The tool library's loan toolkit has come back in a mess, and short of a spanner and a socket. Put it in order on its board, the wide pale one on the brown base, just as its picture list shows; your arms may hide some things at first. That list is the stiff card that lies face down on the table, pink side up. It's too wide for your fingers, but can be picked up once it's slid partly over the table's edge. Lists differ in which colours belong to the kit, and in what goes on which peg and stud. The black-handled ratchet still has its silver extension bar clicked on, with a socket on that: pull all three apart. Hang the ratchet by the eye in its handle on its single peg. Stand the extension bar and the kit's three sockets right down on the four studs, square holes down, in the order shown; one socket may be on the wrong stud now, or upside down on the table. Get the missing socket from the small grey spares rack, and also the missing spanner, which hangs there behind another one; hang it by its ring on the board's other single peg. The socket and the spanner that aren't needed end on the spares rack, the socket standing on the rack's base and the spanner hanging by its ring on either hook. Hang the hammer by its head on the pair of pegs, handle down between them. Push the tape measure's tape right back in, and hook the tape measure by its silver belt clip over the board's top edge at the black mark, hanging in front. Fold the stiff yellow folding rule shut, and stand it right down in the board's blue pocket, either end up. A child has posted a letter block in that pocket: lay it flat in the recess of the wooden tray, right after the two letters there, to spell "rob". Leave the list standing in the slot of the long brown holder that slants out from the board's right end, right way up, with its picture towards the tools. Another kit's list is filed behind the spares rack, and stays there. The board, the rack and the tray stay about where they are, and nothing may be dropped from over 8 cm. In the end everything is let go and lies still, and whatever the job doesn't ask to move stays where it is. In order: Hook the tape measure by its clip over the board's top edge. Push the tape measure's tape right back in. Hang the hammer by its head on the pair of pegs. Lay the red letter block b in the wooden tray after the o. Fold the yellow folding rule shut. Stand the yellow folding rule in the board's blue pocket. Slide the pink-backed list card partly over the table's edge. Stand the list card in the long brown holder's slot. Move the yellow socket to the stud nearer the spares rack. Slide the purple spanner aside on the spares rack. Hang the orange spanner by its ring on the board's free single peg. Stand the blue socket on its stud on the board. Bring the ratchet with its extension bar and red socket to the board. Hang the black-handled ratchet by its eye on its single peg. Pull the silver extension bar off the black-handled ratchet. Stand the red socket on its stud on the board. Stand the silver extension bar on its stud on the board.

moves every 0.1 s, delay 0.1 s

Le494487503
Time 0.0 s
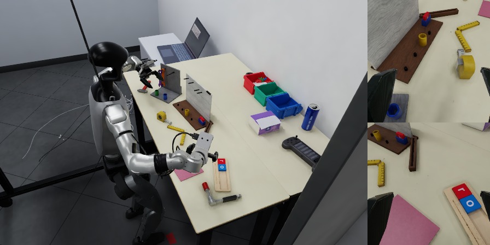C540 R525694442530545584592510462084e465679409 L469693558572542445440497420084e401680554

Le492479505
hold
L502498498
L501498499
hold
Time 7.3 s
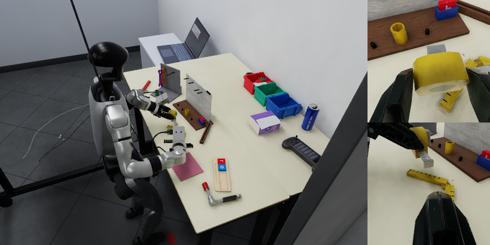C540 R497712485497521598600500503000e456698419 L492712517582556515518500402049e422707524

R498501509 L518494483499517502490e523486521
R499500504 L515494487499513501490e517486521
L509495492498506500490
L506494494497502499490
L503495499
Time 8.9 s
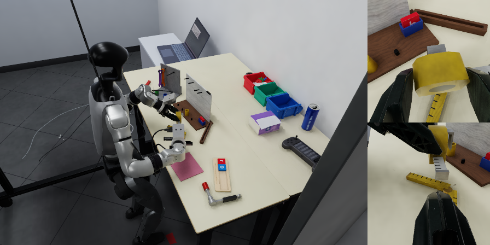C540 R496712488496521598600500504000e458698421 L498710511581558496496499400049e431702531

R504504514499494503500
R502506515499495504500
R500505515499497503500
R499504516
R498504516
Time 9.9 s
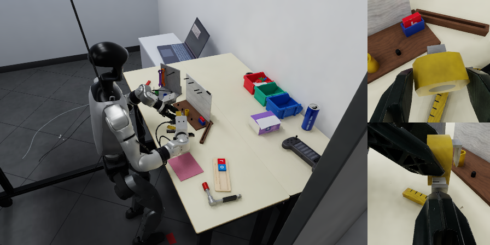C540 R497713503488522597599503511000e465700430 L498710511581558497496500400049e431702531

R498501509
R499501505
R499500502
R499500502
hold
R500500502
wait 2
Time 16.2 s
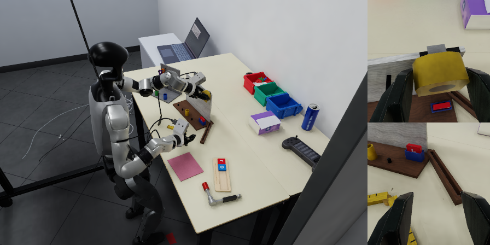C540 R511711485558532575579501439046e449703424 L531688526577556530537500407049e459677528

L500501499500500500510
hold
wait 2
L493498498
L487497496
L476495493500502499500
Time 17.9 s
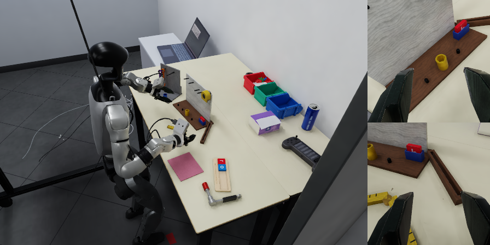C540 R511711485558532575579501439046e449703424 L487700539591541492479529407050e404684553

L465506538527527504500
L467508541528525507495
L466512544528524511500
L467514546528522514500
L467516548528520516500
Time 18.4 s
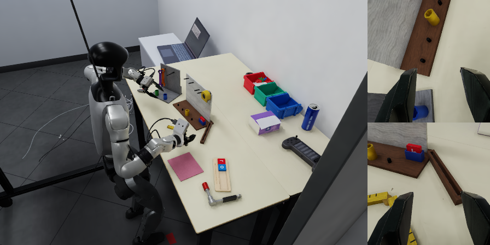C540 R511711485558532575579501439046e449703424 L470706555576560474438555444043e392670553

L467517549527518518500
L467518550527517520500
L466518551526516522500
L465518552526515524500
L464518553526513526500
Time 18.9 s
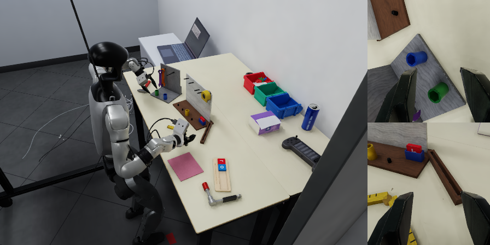C540 R511711485558532575579501439046e449703424 L460712572553583483415551485043e398666556

L462518553526511527500
L463517551524508527500
L464515548522507526500
L468512542519504523500
L470510536516503520500
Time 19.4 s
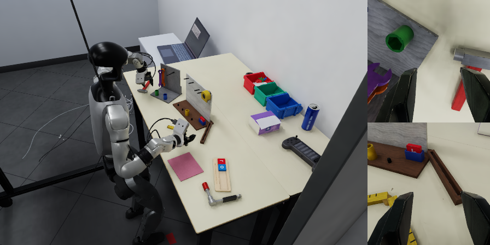C540 R511711485558532575579501439046e449703424 L450717594519597512403517519043e410667559

L475507528512501515500
L480504522509500512500
L485503513505498507500
L490501507502498503500
L493500504
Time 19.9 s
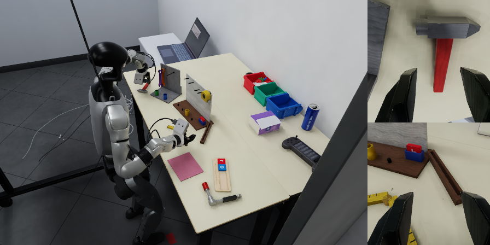C540 R511711485558532575579501439046e449703424 L445719601506597523403500524043e416666560

L494499504
L495498504
L496498504500497500500
L497498503
L497499501
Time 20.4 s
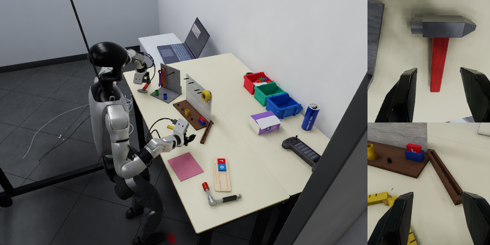C540 R511711485558532575579501439046e449703424 L444719602505597524402500522043e416666560

L498501500
hold
L502499500
hold
hold
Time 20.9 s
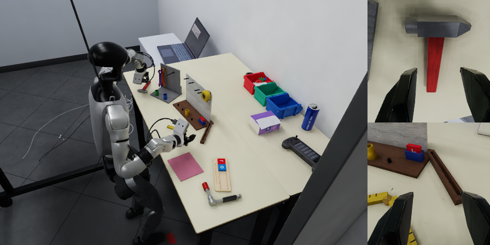C540 R511711485558532575579501439046e449703424 L443719602504597524402499522043e416666560

hold
hold
hold
hold
hold
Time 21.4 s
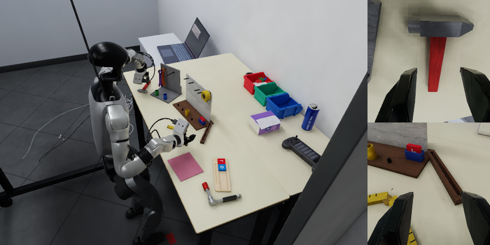C540 R511711485558532575579501439046e449703424 L444719601505597524402499522043e416666560

L501505501500502500500
L501511502500505499500
L499518503501504501500
L495522502501502502500
L497519501
L496515502
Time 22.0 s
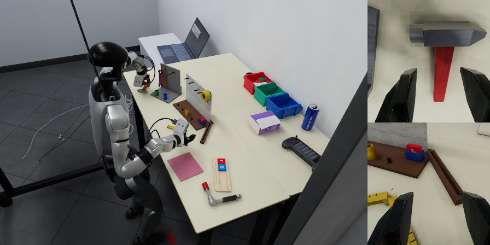C540 R511711485558532575579501439046e449703424 L445724602508597523403501526043e417668559

L498509502
L497505501
L497501501500500502460
L498501501500500502460
L498501501500500502471
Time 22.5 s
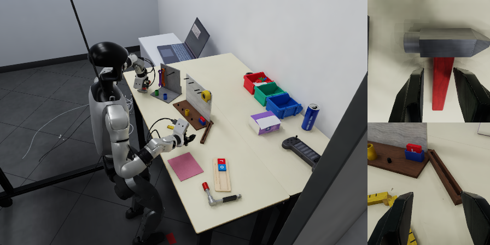C540 R511711485558532575579501439046e449703424 L445727602507597524403501526017e417669559

L497502500500501502484
L497502500500501501484
L498502500500500501484
L497502500
L497502500
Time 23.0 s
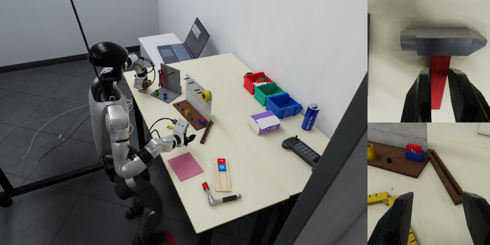C540 R511711485558532575579501439046e449703424 L445727602508597524403501526017e418669559

L499502499
L499502499
L499502499
L498502500
L498502500
L498502499
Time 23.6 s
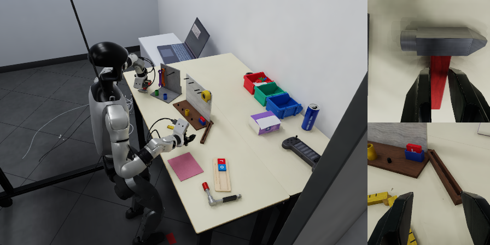C540 R511711485558532575579501439046e449703424 L445727602508597524404501526017e418669559

L499502499
L499495499
L498488499
L501478495495494498490
L506469493492488493490
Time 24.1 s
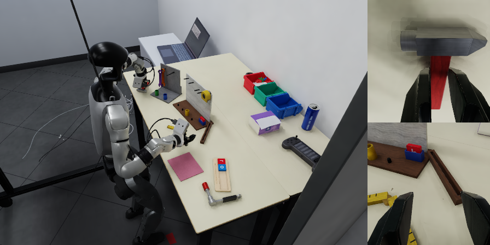C540 R511711485558532575579501439046e449703424 L443724602504597523403498524017e417668559

L508471488486479488490
L508476486483473486490
L513478482480470482490
L515477481480470480490
L521473478480472477490
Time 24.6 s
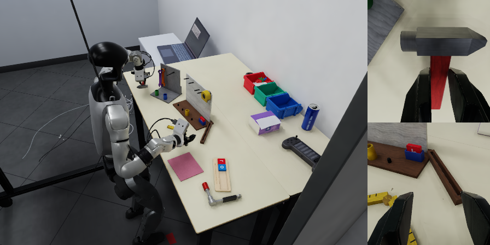C540 R511711485558532575579501439046e449703424 L442717597510599506401510489017e414666559

L528468477481473474490
L533465474480475472490
L536462472480477471490
L542459469480479468490
L544457467480480468490
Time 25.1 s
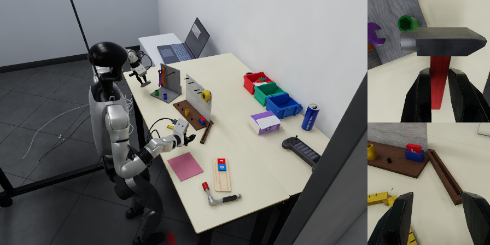C540 R511711485558532575579501439046e449703424 L448710586539591487420526446017e401665557

L550454464479482467490
L553452463479483466490
L555456459478483468490
L553462456476482472490
L555469453477481477490
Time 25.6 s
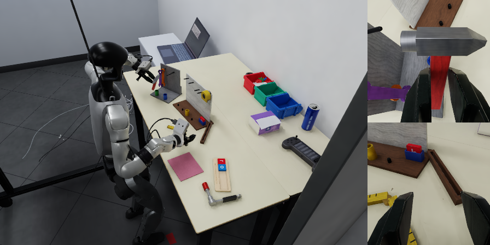C540 R511711485558532575579501439046e449703424 L466697570577561479454531417017e393666554

L554476452477480480490
L553487451479478486490
L551496452479475490490
L547506455483472496490
L542514458486471500490e567541491
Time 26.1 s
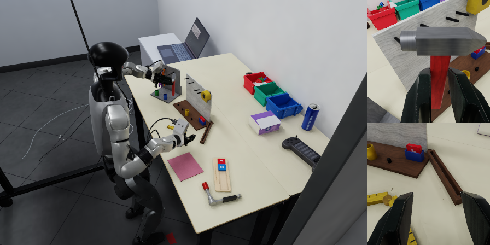C540 R511711485558532575579501439046e449703424 L492687551595531496493510401017e404678554

L535519464492471503490
L531518470495471503490
L525516479498473503490
L521512487500474503490
L516506494502479501490
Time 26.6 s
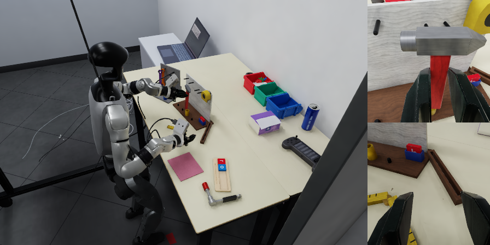C540 R511711485558532575579501439046e449703424 L509695535587535533536498407017e432693543

L513502495502484500490
L507498500502490499490
L504494500501495498490
L502492501501498497490
L502491499500500496490
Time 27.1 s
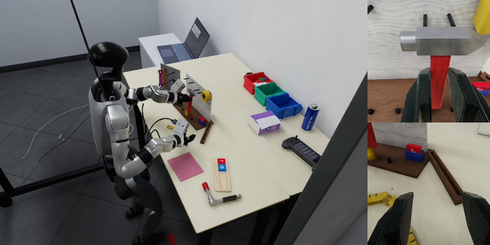C540 R511711485558532575579501439046e449703424 L512698534581537546549501413017e439695536

L503490498500500496490
L503491498500500497490
L502492498
L501495500
L500497500
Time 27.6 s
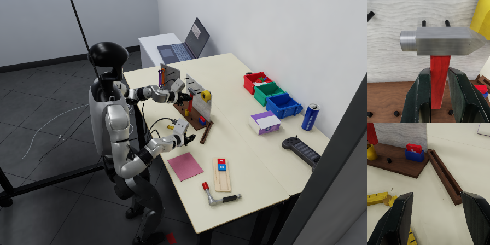C540 R511711485558532575579501439046e449703424 L512696534581535546549500413017e440695536

L500498500
hold
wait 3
L505498503500500498490
L510496506501499496490
L516498511501498497490
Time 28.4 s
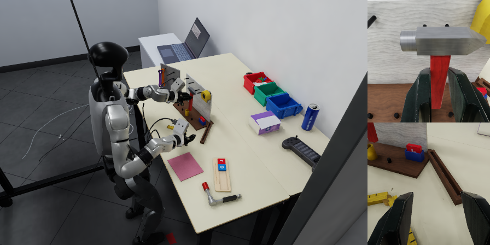C540 R511711485558532575579501439046e449703424 L513695534582534547550499413017e440695536

L518502513
L517505511
L515505511
L510506507
L506508505
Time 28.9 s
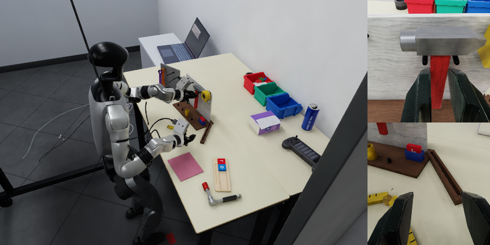C540 R511711485558532575579501439046e449703424 L520695538582532548551500414017e443692536

L502506502
L501504501
L500504500
L500504500
L500503500
L500503500
L500503500
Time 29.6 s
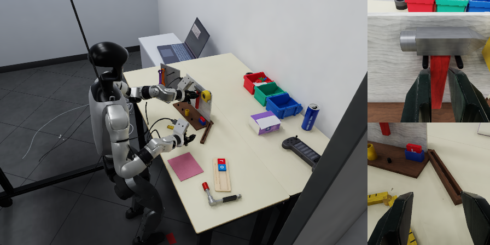C540 R511711485558532575579501439046e449703424 L521696539582532548551499414017e443692536

L500502500
hold
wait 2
L500500500500500500516
L500500500500500500516
L500500500500500500513
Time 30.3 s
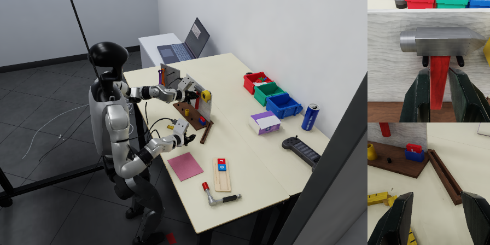C540 R511711485558532575579501439046e449703424 L521696539582532548551499414024e443692536

hold
hold
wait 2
L494498497
L488496493
L481496485499501501500
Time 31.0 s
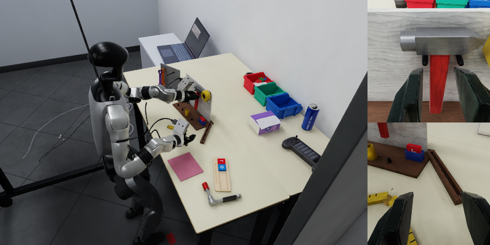C540 R511711485558532575579501439046e449703424 L519696539582531548551499414031e443693535

L478497480497501503500
L489514473494503509515
L501530468492504513515
L508538468494502512509
L509537468497501509500
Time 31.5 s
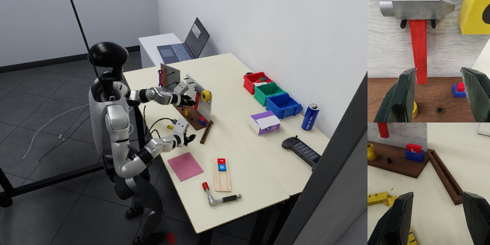C540 R511711485558532575579501439046e449703424 L516703527579544543549498413045e443696530

L508528473500500504500e505507472
L507523477501499502500e503506475
L505517483
L504513489
L502507492
